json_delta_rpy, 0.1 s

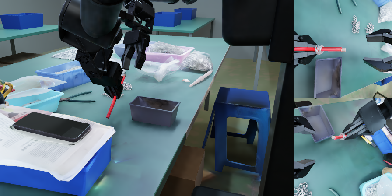R 325 19 153, 0 49 -87, 88 -41 -23, 58. L 323 156 100, -1 -59 -80, -100 1 0, 10. Camera -43 894 389, 32 -88 -35, -94 -34 0

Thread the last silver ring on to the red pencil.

{"right": {"position": {"x": -0.5, "y": 0.9, "z": -0.3}, "grip": 0.56}, "left": {"position": {"x": -5.8, "y": -2.4, "z": 0.6}, "rotation": {"roll": 4.5, "pitch": 0.0, "yaw": -0.1}, "grip": 0.00}}
